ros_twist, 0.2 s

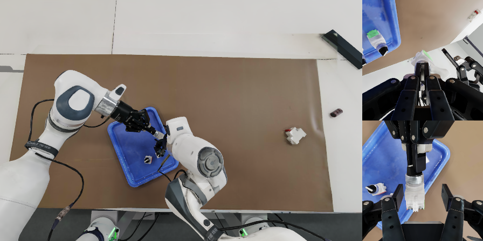R 497 76 178, 26 42 -87, 86 -51 1, 62. L 512 117 185, -43 -74 -52, 46 -67 58, 7. Camera 448 7 870, 15 -2 -99, 1 -100 2

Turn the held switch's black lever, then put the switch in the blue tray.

right_twist: {linear: {x: 0.000, y: 0.000, z: 0.000}, angular: {x: 0.00, y: 0.00, z: 0.00}}
right_gripper: {position: 0.062}
left_twist: {linear: {x: 0.001, y: -0.002, z: 0.001}, angular: {x: 0.00, y: 0.00, z: 0.00}}
left_gripper: {position: 0.000}
